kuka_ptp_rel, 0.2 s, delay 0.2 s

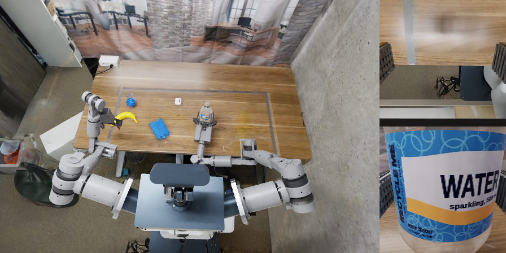R joints -55 106 16 -64 -62 93 110, 547 -112 102, 99 -11 7, -11 -99 0, 79. L joints 42 92 -98 -108 -22 148 -29, 389 428 157, 4 -1 -100, 0 -100 1, 81. Camera -150 -27 1259, 46 1 -89, 4 -100 1

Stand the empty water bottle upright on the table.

R: PTP_REL {A1 -0.47, A2 -0.51, A3 -1.18, A4 -4.48, A5 -0.10, A6 2.63, A7 -2.80}
R: GRIP(80.3)
